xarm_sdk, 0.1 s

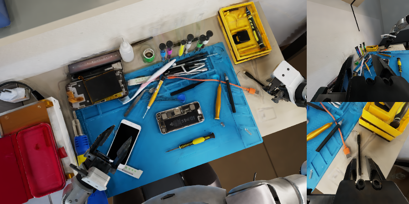R 216 -362 19, 48 30 -83, 52 -85 -1, 19. L 201 49 163, 55 -82 15, -75 -56 -35, 41. Camera 131 -5 867, 16 -6 -99, -32 -95 0
right.set_servo_cartesian([216.3, -362.3, 19.2, -179.3, -34.4, 31.3])
right.set_gripper_position(203)
left.set_servo_cartesian([201.0, 48.9, 163.2, -66.5, -67.6, -168.3])
left.set_gripper_position(423)

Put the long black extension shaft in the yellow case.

right.set_servo_cartesian([214.2, -361.0, 8.5, -178.9, -33.9, 31.4])
right.set_gripper_position(195)
left.set_servo_cartesian([201.0, 49.0, 163.2, -66.5, -67.7, -168.3])
left.set_gripper_position(415)
